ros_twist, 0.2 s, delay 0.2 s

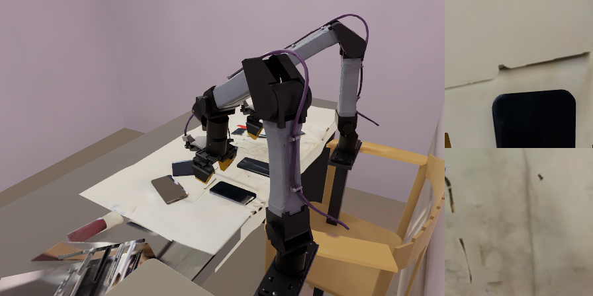R 284 -197 57, 10 4 -99, -24 -97 -7, 79. L 297 127 61, 13 -8 -99, -17 -98 6, 74. Camera -134 864 600, 42 -77 -47, -88 -48 0

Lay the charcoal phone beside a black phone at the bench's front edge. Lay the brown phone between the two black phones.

right_twist: {linear: {x: 0.029, y: -0.142, z: 0.003}, angular: {x: -0.03, y: -0.01, z: -0.15}}
right_gripper: {position: 0.078}
left_twist: {linear: {x: 0.071, y: 0.022, z: 0.000}, angular: {x: 0.03, y: -0.01, z: -0.09}}
left_gripper: {position: 0.073}
